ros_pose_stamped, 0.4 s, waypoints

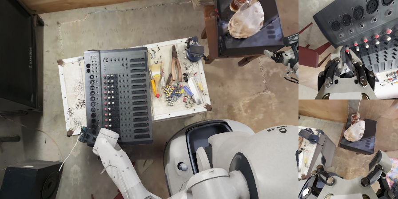R 457 -247 237, 82 11 -57, 14 -99 2, 126. L 221 588 60, 10 14 -99, 85 -52 1, 8. Camera 210 382 1275, 12 -3 -99, -21 -98 0
right_pose: {position: {x: 0.4567, y: -0.2468, z: 0.2373}, orientation: {x: -0.883, y: -0.067, z: -0.463, w: 0.025}}
right_gripper: {position: 0.1262}
left_pose: {position: {x: 0.2208, y: 0.5880, z: 0.0601}, orientation: {x: -0.870, y: -0.487, z: -0.075, w: 0.036}}
left_gripper: {position: 0.0081}

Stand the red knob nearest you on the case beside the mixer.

left_pose: {position: {x: 0.2300, y: 0.5439, z: 0.0971}, orientation: {x: -0.903, y: -0.421, z: -0.080, w: 0.032}}
left_gripper: {position: 0.0000}
